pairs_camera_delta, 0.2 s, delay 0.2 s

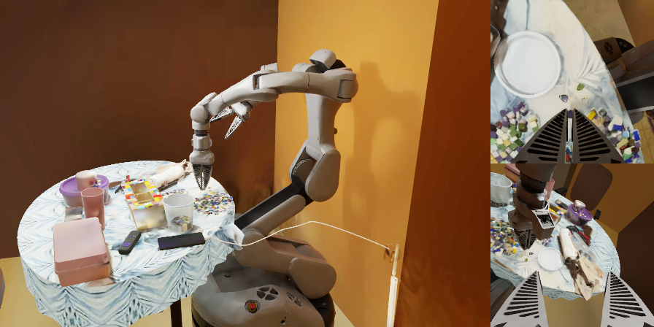R -123 -160 2112, -74 67 -4, -59 -63 50, 119. L -185 102 1978, 0 94 34, 99 4 -11, 8. Camera 802, 0 -94 -34

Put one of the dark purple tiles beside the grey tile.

L: position x=+0 y=+5 z=+3 grip=-4
